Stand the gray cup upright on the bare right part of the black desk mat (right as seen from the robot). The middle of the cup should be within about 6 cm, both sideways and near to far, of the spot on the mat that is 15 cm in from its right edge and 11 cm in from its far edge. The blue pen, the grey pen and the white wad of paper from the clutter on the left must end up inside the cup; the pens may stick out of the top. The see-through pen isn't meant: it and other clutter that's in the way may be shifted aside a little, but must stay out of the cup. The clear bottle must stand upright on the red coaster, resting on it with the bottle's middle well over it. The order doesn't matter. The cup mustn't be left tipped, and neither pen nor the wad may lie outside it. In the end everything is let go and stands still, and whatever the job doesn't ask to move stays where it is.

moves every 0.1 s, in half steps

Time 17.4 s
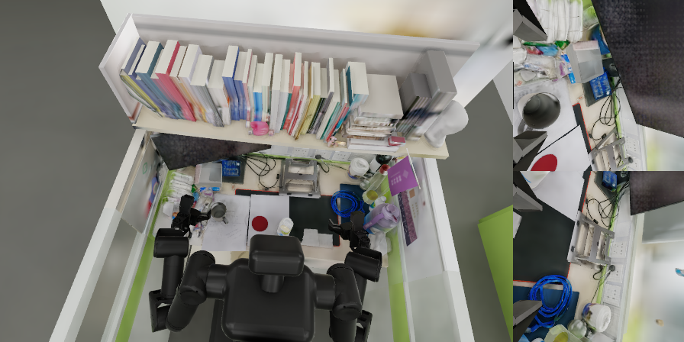C562 R601802356484557580598501519107e588794239 L442806370530560574593498464107e427792254

R492504498500496500500 L498510502496498500500
R484508497502492500500 L494518502494496502500
R463522490502484502500 L488538507486492503484
R447532484502478504500 L484556509478486505484
R439540481502474506500e518468447 L483562515478486505472
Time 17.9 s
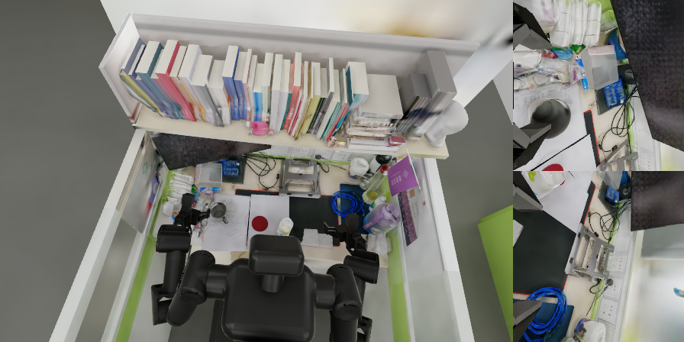C562 R592806355472554580595501532107e588792233 L439816371522570568596497472090e427794259

R437540479504472506500e530464451 L485562515478486505480
R459536480500478500500 L486550511482488505489
R453536480500478502500 L491548512482490503482
R441532483504474504500 L484560511476486505484e498506552
R453532484502480504500e525480487 L488548511482488503489
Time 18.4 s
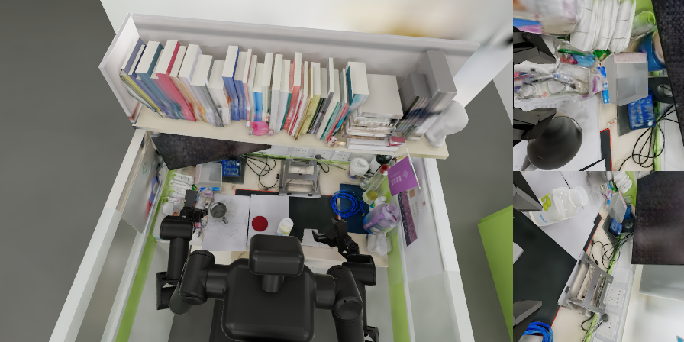C562 R579813351454549574585502552107e593786226 L435831373512582555599496484061e427796271

R453532484502478502500e532482493 L486546511482488503486
R443536481502474502500 L484560509476484505488e458480550
R451532484502478502500 L478552507478486505492e468484546
R453530484502478502500 L486546507480488505492
R449530484502476502500 L494542506484490505494
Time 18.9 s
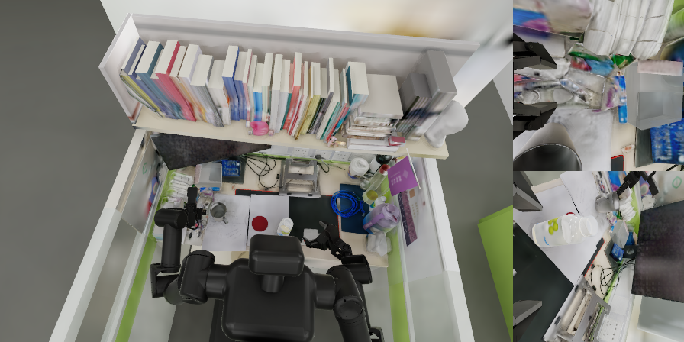C562 R566821347439546564573501569107e598783226 L432843374502591541600499496045e422794280

R453528488502480504500 L500536504486492501500
R474514495502488502500 L502520502492496500500
R480512495502490500500 L500512502496498500500
R478512495504488500500 L498510502e482490507
R476514493502490502500 L498508502496498500500e478488505
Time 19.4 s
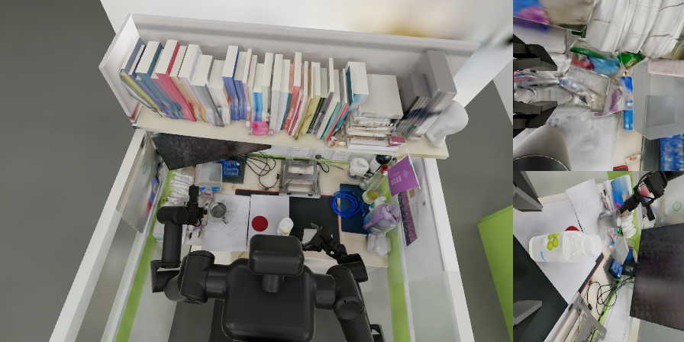C562 R558825345431544557564500577107e599784228 L432848375501593536600499500043e422793284

R482510495500492502500 L494510496494498502500
R484508497500492500500 L498506500
R488506499502494500500 L500504502
R494504498 Le472482501
R494504498500496500500 Le464478500
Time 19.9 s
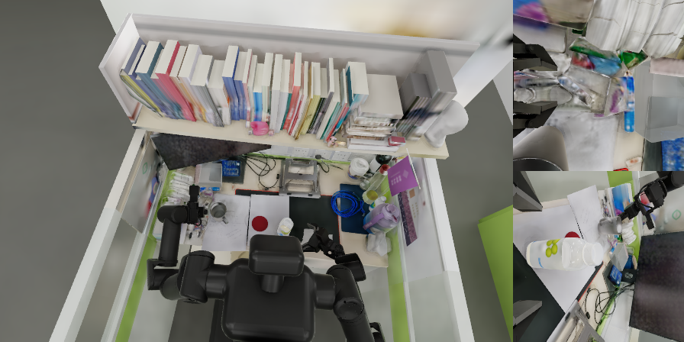C562 R555826344428543554560501580107e600785229 L432848376501594535600499500043e418791285

R492504498 L494506494
R490504498502496500500 L500506494
R490506498502494500500 Le474482501
R494504500 Le464474502
L494504496
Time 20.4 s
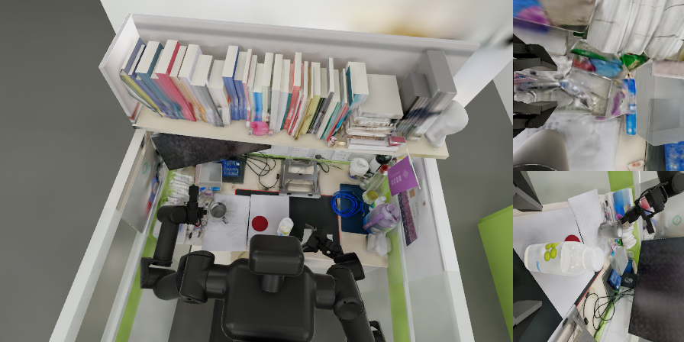C562 R553827343426543552558500582107e600785230 L432849375500594535600500500043e413788285

hold
hold
hold
hold
hold
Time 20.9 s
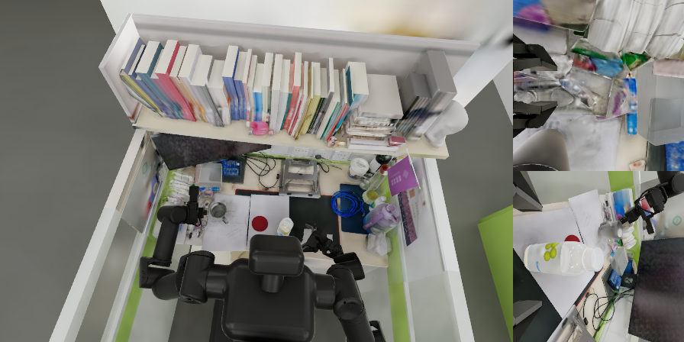C562 R553827343426543552558500582107e600785230 L432849375500594535600500500043e412787285

hold
hold
hold
hold
L500504500500498500477
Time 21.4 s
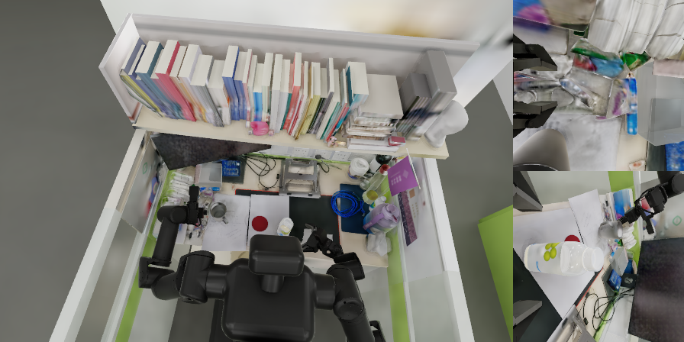C562 R553827343426543552558500582107e600785231 L432849375500594535600500501039e412787285

L498508500500498500477
L500510500498498500485
L502508500e482484503
L504506502e478482503
L496508500500498502500
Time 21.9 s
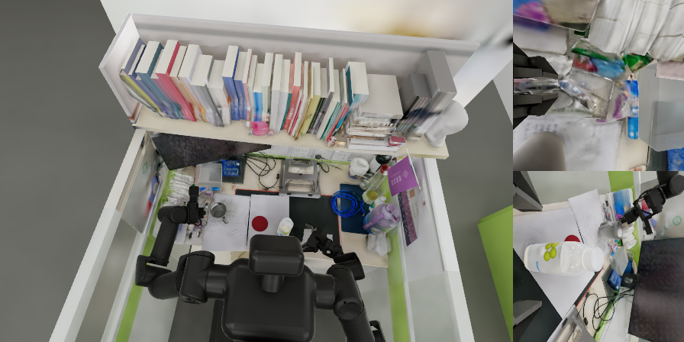C562 R553827343426543552558500582107e600785231 L432851375499594534600500502020e410785285

L500512498
L500512500
L502508500
L502508500e492492502
L502508502e490492502
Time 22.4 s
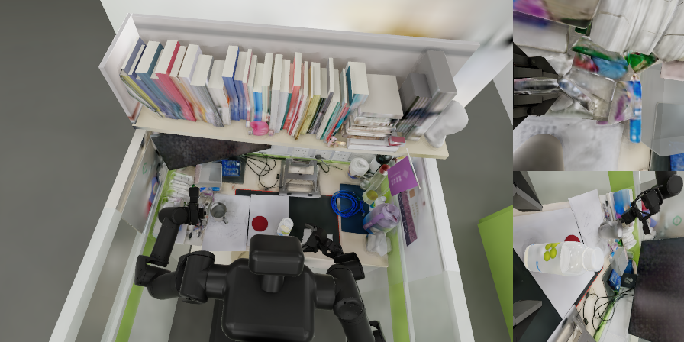C562 R553827343426543552558500582107e600785231 L432853375499594534600500503020e409785285

L500508498
L500508498
L498510500
L496510498
L496510498
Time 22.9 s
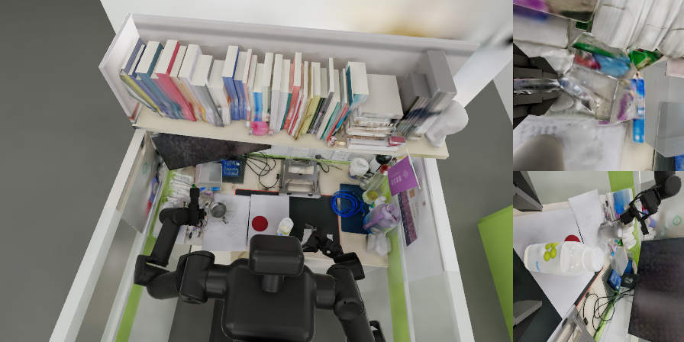C562 R553827343426543552558500582107e600785231 L432855375500594534600499503019e409784285

L496512500
L496510500
L498506500
L500500500
hold
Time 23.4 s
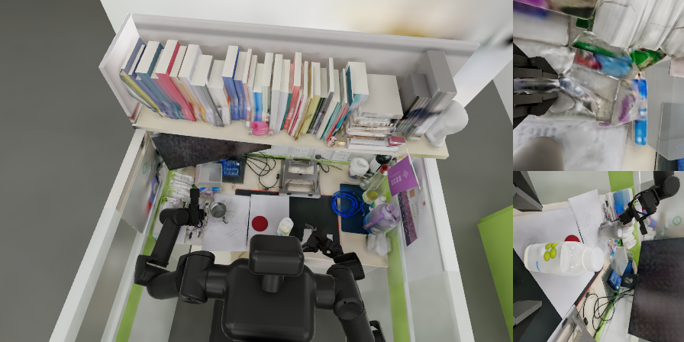C562 R553827343426543552558500582107e600785231 L432856375500594534600499503019e409784285

hold
hold
R494504504 L500500500500500500494
R488506509 L500498500500500500494
R475514519500500502495
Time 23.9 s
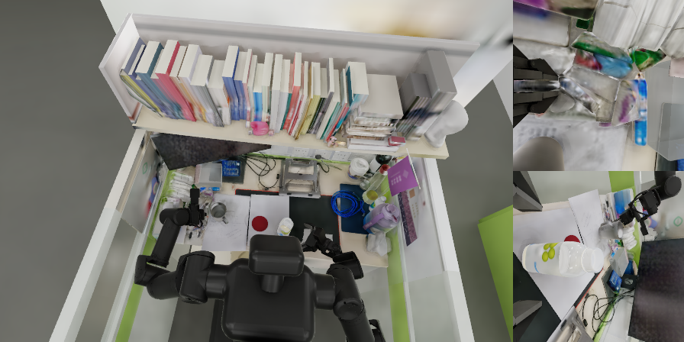C562 R551828345426543552557500582106e600786232 L432856375499594534600500503015e409784285

R465520528500502502495
R456524536500502502491 L502500500500500498485
R450526542500500502494 L502500500500500498485
R469514527 L500500500500500500486
R473510523 L500500500500500500486
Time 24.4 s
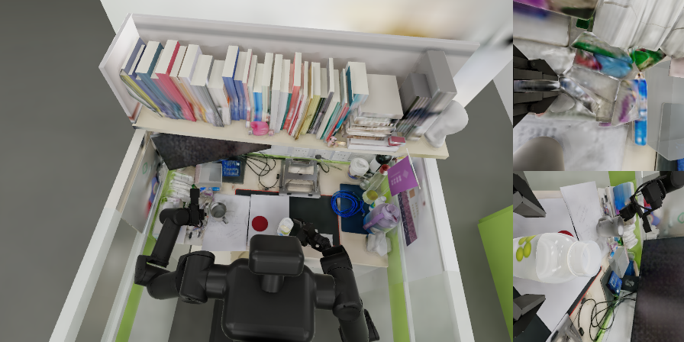C562 R542834352426542552557500582097e596792240 L432856375499594534600500503015e409784285

R467518528 L500500500500500500486
R469514523500502500495 L500496500
R481508517500502500495 L500492500
R492504508500500500460 L500474502504500500490
R498502504500500500460e510498506 L502458502508502500490
